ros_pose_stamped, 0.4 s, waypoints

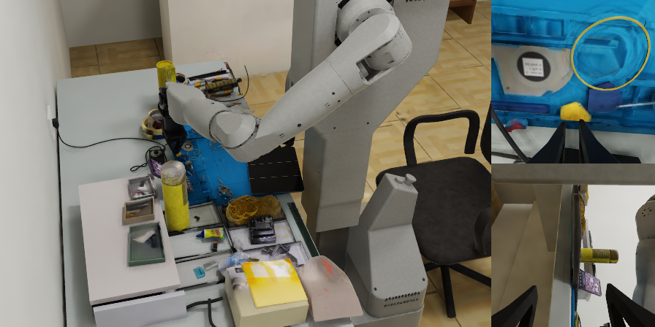R 122 -185 -2, 43 90 0, 0 0 100, 59. L 493 -194 20, 0 0 -100, -9 100 0, 11. Camera 680 1550 1299, -19 -77 -61, -97 24 0
right_pose: {position: {x: 0.1216, y: -0.1849, z: -0.0025}, orientation: {x: 0.156, y: 0.691, z: 0.688, w: 0.157}}
right_gripper: {position: 0.0592}
left_pose: {position: {x: 0.4934, y: -0.1940, z: 0.0198}, orientation: {x: -0.044, y: 0.999, z: 0.000, w: 0.000}}
left_gripper: {position: 0.0114}

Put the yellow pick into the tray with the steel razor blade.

right_pose: {position: {x: 0.1218, y: -0.1850, z: -0.0024}, orientation: {x: 0.155, y: 0.691, z: 0.688, w: 0.157}}
left_pose: {position: {x: 0.4886, y: -0.1919, z: 0.0290}, orientation: {x: -0.047, y: 0.999, z: -0.003, w: 0.001}}
left_gripper: {position: 0.0392}
